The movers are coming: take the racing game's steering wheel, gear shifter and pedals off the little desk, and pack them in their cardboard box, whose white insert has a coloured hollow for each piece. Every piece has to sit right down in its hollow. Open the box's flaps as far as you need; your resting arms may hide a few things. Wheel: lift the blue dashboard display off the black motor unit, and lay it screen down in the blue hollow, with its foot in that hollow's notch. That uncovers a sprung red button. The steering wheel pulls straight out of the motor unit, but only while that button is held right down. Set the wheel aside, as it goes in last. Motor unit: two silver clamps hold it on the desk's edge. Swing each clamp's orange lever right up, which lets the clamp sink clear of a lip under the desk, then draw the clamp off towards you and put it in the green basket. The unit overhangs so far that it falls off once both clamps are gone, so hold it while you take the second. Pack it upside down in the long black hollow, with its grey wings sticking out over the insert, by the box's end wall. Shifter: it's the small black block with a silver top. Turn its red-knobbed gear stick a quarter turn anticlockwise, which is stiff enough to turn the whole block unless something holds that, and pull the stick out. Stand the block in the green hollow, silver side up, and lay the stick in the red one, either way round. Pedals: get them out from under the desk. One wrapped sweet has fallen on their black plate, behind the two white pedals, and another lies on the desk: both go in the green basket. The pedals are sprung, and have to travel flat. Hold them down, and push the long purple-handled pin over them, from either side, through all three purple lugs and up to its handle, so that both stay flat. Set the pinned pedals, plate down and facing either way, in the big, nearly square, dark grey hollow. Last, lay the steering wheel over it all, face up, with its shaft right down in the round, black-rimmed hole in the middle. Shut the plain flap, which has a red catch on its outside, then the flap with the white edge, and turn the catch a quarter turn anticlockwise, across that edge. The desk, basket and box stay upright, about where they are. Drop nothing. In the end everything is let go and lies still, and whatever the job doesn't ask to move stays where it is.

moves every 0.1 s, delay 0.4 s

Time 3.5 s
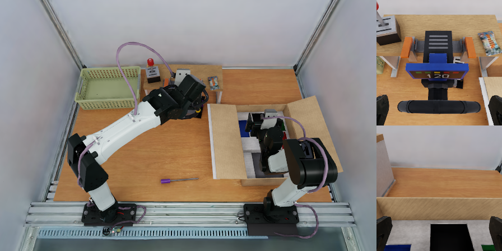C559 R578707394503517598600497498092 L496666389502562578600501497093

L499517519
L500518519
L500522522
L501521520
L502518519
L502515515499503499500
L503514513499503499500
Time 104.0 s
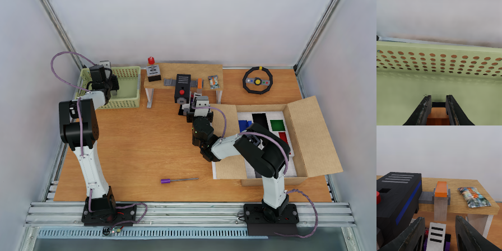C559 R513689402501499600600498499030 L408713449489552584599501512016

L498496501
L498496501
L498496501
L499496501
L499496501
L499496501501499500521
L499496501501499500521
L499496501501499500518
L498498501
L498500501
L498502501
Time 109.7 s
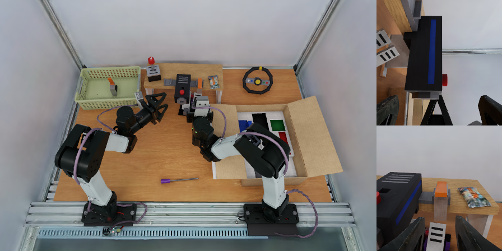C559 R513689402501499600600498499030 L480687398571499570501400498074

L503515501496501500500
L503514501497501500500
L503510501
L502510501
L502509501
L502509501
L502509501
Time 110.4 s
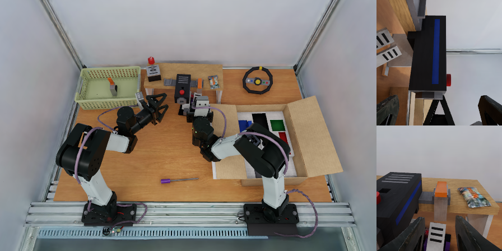C559 R513689402501499600600498499030 L480689398571500570501400499074

L502509501
L502509501
L502509501
L502508501
L501504500
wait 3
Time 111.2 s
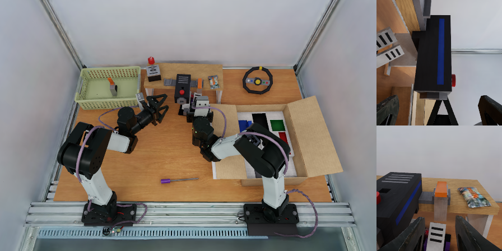C559 R513689402501499600600498499030 L481691399572501570501400501074

hold
L509502510499502500500
L515504519499504500500
L516503520500504500500
L517498521500503500500
L515497517
L516496517500502500500
L512499515
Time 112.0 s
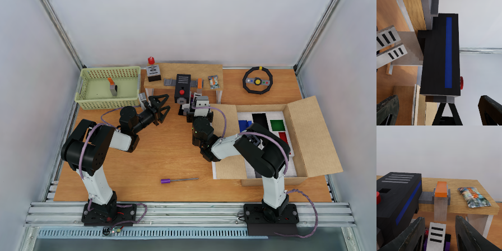C559 R513689402501499600600498499030 L484693402574501568501400501074

L509502513
L507501512
L509499512
L508499513
L508500513
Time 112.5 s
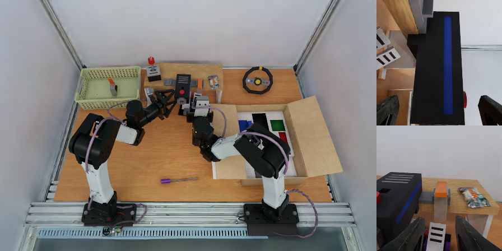C559 R513689402501499600600498499030 L488692406576500566500400500074

L507501513
L505500512
L503499510
L500499509499497500500
L500499509499497500500
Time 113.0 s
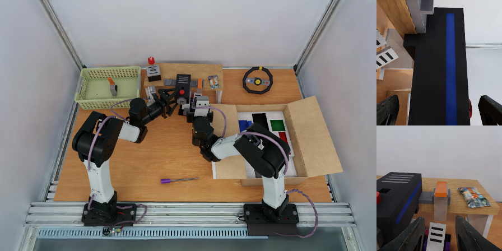C559 R513689402501499600600498499030 L492692408577500564500400500074

L500499509
L500498508
L500498508
L499497508
L499497508
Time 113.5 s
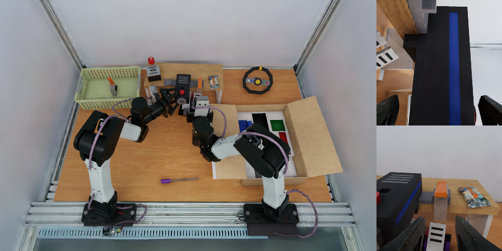C559 R513689402501499600600498499030 L493693408577501564500400501074

L499497508
L500497508
L499497508
L499498507
L499500506
L499500506
L500500506
L500500506
L500500506
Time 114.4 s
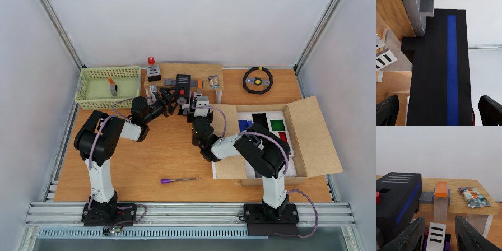C559 R513689402501499600600498499030 L493692409576500565500400500074

L499500505
L499500505
L500500505
L500500505
L500500505
L499500505
L500500505
L500500504
L500500504
L500500504
L500500503
L500500503
L500500503
L500500503
L500500503
L500500503
L500500503
L500500503
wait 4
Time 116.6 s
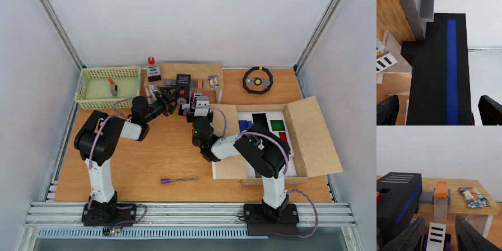C559 R513689402501499600600498499030 L493692410576500566500400501074

hold
L500500500500500500460
L500500500500500500460
L500500500500500500469
L500501500499500501484
L500501500499500501484
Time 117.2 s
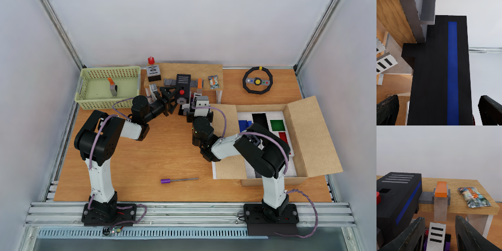C559 R513689402501499600600498499030 L492692411575501566500400501061

L500501500499500500484
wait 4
R500499512500501500500
R501498521
R500498523
R499503525
R497509522498500497500
R495511521497499497500
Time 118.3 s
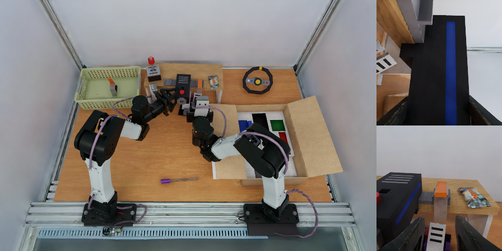C559 R513688403502498600600500498030 L493692411575500566500400500046

R496510516497499497500
R496510514497498497500
R496509513498498497500
R496509514498498498500
R496509514498499497500
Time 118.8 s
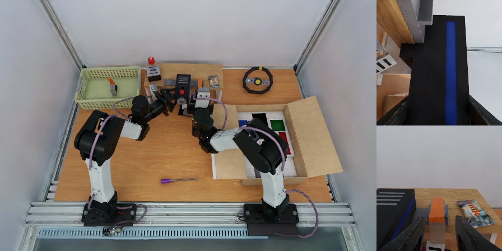C559 R514686411505496600600501495030 L493692411575500566500400501046

R497509514497499498500
R496508513498499498500
R497509510497499498500
R497510508497499498500
R497510505497499498500
